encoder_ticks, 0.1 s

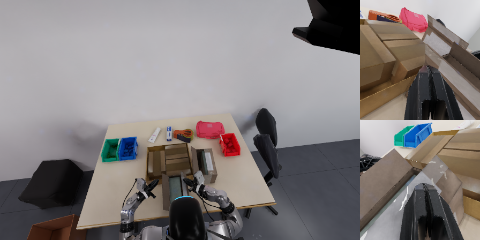R joints -26 -39 0 -40 89 55 -16, 266 -17 169, 59 78 -23, 68 -63 -37, 0. L joints -6 39 26 -29 -66 52 -27, 272 141 165, 71 -70 -10, -61 -68 40, 0. Camera -82 9 1015, 70 -2 -71, -5 -100 -2
1753,1603,2047,1589,3066,2677,1871,0,1976,2492,2341,1714,1292,2638,1743,0

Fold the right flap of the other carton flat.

1752,1638,2101,1607,3011,2674,1874,0,1976,2492,2341,1714,1292,2638,1743,0
